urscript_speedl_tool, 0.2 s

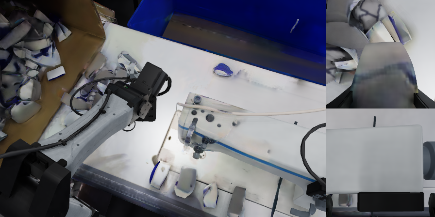R 362 503 104, 16 89 44, 94 0 -35, 98. L -77 715 340, -10 91 40, 99 11 0, 51. Camera 812, 0 90 43, 100 0 0

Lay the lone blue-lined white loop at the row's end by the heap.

speedl(in_tool([0.000, 0.000, 0.000, 0.00, 0.00, 0.00]), a=5) # right
rq_move(0) # right
speedl(in_tool([-0.095, -0.047, -0.029, -0.09, 0.02, 0.19]), a=5) # left
rq_move(132) # left
